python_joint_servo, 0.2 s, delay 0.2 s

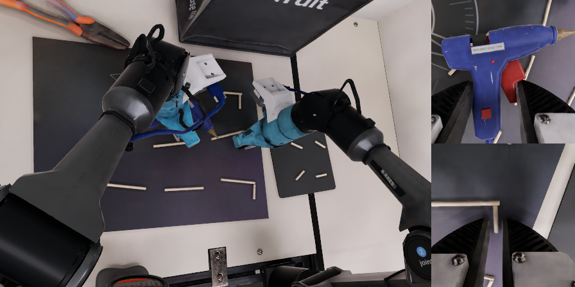R joints 9 101 -59 0 54 -2, 293 -234 16, -2 0 -100, 23 -97 0, 12. L joints -37 120 -94 -21 59 36, 334 -44 58, -1 -37 -93, -89 -42 18, 45. Camera 153 195 720, 17 -44 -88, -9 -90 43
right.servo_j([0.158, 1.757, -1.024, 0.005, 0.938, -0.040])
right.gripper.move(0.012)
left.servo_j([-0.651, 2.092, -1.645, -0.373, 1.026, 0.627])
left.gripper.move(0.045)

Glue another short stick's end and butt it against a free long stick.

right.servo_j([0.108, 1.703, -1.071, 0.002, 1.039, -0.143])
right.gripper.move(0.024)
left.servo_j([-0.576, 2.014, -1.512, -0.400, 1.000, 0.732])
left.gripper.move(0.000)
